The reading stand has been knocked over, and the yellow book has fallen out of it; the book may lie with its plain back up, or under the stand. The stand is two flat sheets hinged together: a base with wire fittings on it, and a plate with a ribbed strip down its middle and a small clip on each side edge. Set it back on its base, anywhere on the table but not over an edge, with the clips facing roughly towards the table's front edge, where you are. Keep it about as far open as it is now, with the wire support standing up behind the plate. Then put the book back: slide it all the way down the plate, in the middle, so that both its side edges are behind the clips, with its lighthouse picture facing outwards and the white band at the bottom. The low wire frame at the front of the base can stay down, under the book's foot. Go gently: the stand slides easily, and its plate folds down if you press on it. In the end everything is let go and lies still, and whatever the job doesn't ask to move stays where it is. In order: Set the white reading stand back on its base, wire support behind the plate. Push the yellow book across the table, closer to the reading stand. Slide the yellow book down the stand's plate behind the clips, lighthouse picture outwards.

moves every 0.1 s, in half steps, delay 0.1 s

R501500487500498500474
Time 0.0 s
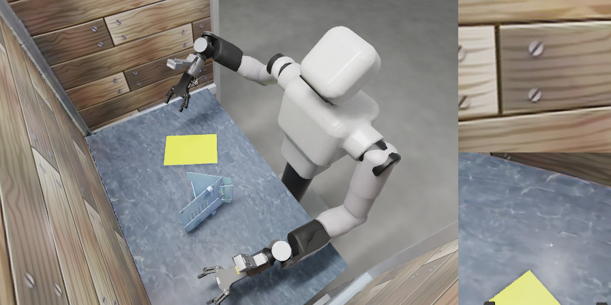C556 R444707447452559435421503561071e542711501 L480737282411527464462498592071e611732342

R499500476498496499474
R500500468497496501482
R500500468497496501500e498484514
R503502467e501478520
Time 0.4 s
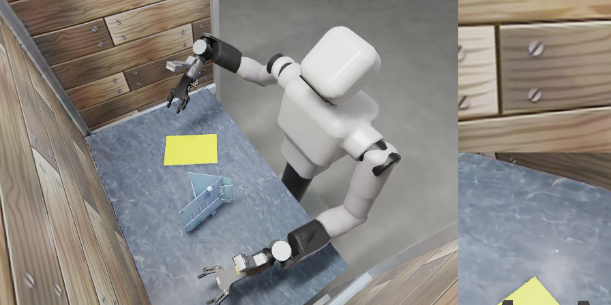C556 R444707443452557433420504560045e541711501 L480737282411527464462498592071e611732342

R502508473503496499500
R504504469501494498500
R501500477
R499500476497496501500
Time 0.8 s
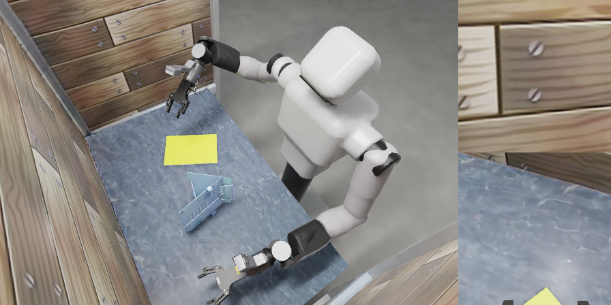C556 R444707437455557432419504558045e541709503 L480737282411527464462498592071e611732342

R501500472e493492506
R502500468496496498500e493490506
R504504469
R500502468498496499500
